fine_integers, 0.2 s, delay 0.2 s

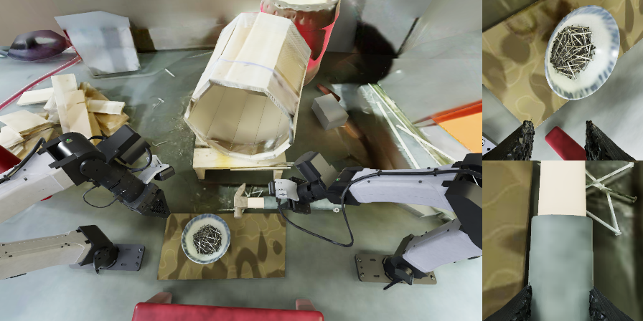R 178 -95 29, 2 60 -80, 100 5 6, 33. L 93 221 162, -23 -48 -85, -35 -77 53, 37. Camera -85 4 732, 51 4 -86, 4 -100 -2
17824,-9539,2889,-18029,-19275,-6591,3291,9251,22113,16180,25379,-5522,-1679,3716

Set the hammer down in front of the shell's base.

16407,-10247,1403,-17893,-19217,-5879,5222,9249,22112,16179,25358,-5540,-1687,3824
